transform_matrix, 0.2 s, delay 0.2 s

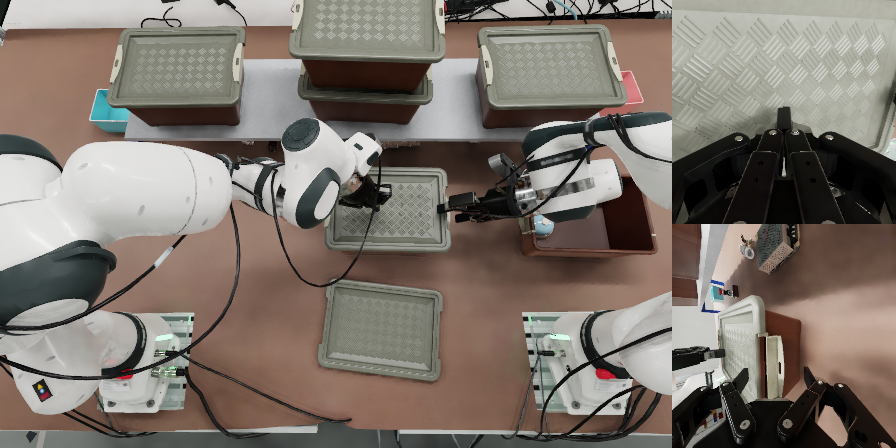R 297 -218 102, 5 74 -67, -2 -67 -74, 88. L 303 -42 149, -1 -41 -91, -2 -91 41, 1. Camera -43 32 1036, 32 2 -95, 0 -100 -3
right matrix: 0.999 -0.016 0.050 0.297 -0.048 -0.668 0.742 -0.218 0.021 -0.744 -0.668 0.102; gripper: 0.088
left matrix: 1.000 -0.021 -0.014 0.303 -0.025 -0.910 -0.415 -0.042 -0.005 0.415 -0.910 0.149; gripper: 0.001

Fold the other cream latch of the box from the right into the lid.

right matrix: 0.998 -0.016 0.053 0.305 -0.051 -0.640 0.767 -0.189 0.022 -0.768 -0.640 0.105
left matrix: 1.000 -0.027 -0.016 0.306 -0.031 -0.914 -0.406 -0.038 -0.003 0.406 -0.914 0.149; gripper: 0.000
